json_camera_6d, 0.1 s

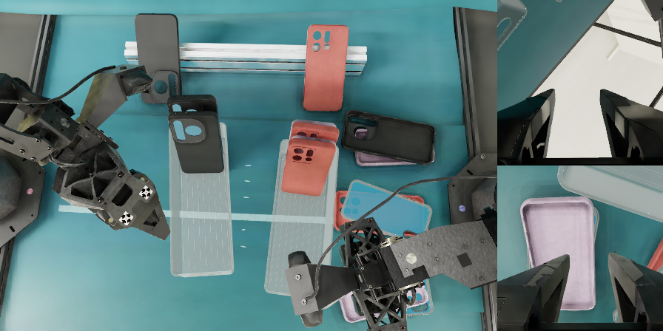R 169 171 672, 2 32 95, -20 -93 32, 29. L -112 65 513, 58 58 57, 59 18 -79, 33. Camera 790, -2 -28 -96
{"right": {"position": [0.169, 0.171, 0.672], "rotation": [-0.980, 0.195, -0.047, -0.200, -0.926, 0.320], "gripper": 0.029}, "left": {"position": [-0.112, 0.065, 0.513], "rotation": [0.560, -0.793, 0.239, 0.592, 0.181, -0.786], "gripper": 0.033}}

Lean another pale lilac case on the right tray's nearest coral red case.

{"right": {"position": [0.180, 0.173, 0.674], "rotation": [-0.975, 0.220, -0.030, -0.219, -0.932, 0.290], "gripper": 0.029}, "left": {"position": [-0.112, 0.065, 0.516], "rotation": [0.561, -0.792, 0.242, 0.596, 0.183, -0.781], "gripper": 0.034}}
